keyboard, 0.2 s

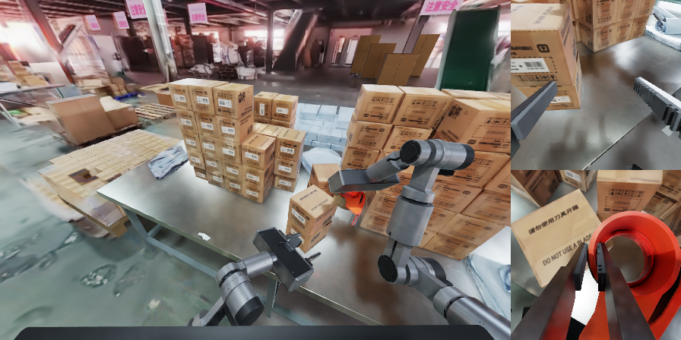R 301 433 460, -4 85 53, 100 0 6, 10. L 169 531 319, 74 46 50, 56 -1 -83, 78. Base. Head 0 36. Camera 754, 0 58 81, 100 0 0

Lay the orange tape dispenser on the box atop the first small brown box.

R> a10 w5 q1 x10 L> x2
